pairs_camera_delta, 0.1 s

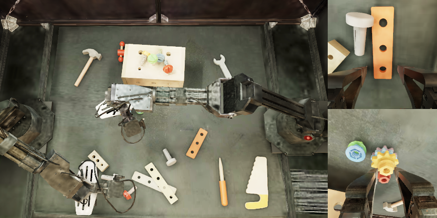R -143 -8 925, -8 16 98, -89 43 -14, 29. L -235 258 881, 0 29 96, -2 96 -29, 50. Camera 932, 0 -30 -95

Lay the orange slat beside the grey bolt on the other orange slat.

R: position x=+1 y=+0 z=+3 rotation rx=+0.0 ry=+0.3 rz=+0.1 grip=-29 | L: position x=+0 y=+0 z=+0 rotation rx=-0.3 ry=+0.1 rz=-0.3 grip=-41
